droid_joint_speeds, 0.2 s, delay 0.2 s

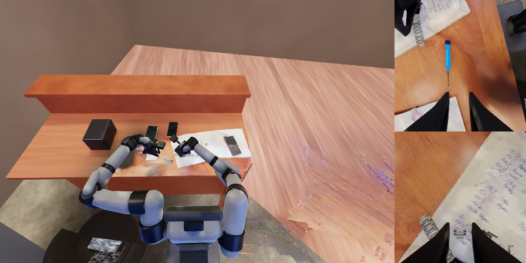R joints -40 6 -44 -90 42 72 4, 508 101 19, 33 39 -86, 78 -63 1, 24. L joints -45 71 -38 -108 12 4 -83, 435 226 100, -11 -41 -91, -97 25 0, 21. Camera -121 0 1042, 62 -2 -79, -2 -100 2

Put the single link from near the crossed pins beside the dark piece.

[0.00, 0.00, 0.00, 0.00, -0.01, -0.01, 0.00, 0.86, 0.00, 0.00, 0.00, 0.00, 0.00, 0.00, 0.00, 0.76]
